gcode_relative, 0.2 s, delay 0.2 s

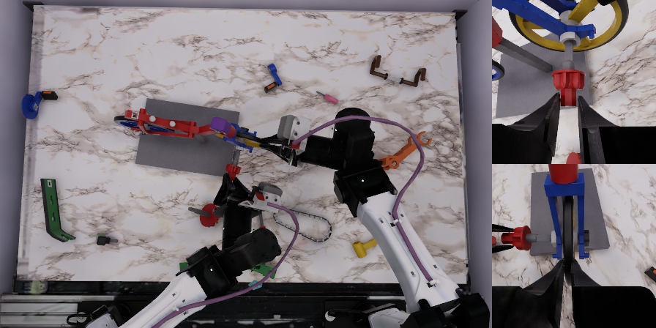R 406 -49 149, 24 92 -30, 97 -25 2, 10. L 329 23 114, 93 -5 -37, -22 -87 -44, 16. Camera 301 0 853, 8 -1 -100, 0 -100 1

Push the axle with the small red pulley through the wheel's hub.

T1 G91 G1 X0.0 Y0.0 Z0.0 A0.0 B0.0 C0.0 S0.0
T2 G91 G1 X0.4 Y0.1 Z-0.1 A0.0 B0.0 C0.0 S0.0
